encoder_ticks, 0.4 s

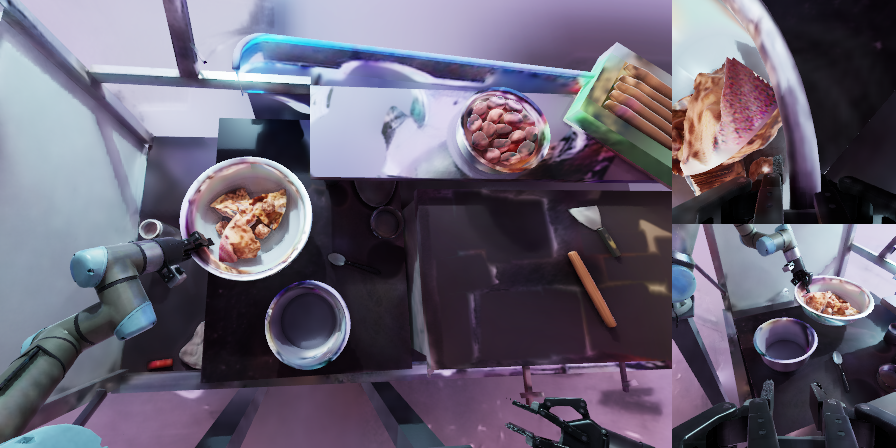R joints -115 -58 -132 -86 140 83, 251 -350 413, 27 72 -64, 94 -35 0, 34. L joints -63 -125 -116 -26 59 -8, 617 322 89, 28 -43 -86, -50 70 -51, 17. Camera 473 18 993, 22 -8 -97, -2 -100 8
743,1384,548,1071,3636,2996,34,1337,628,734,1753,2719,1954,17

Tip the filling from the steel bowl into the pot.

743,1384,548,1071,3636,2996,34,1337,646,735,1739,2716,1954,0
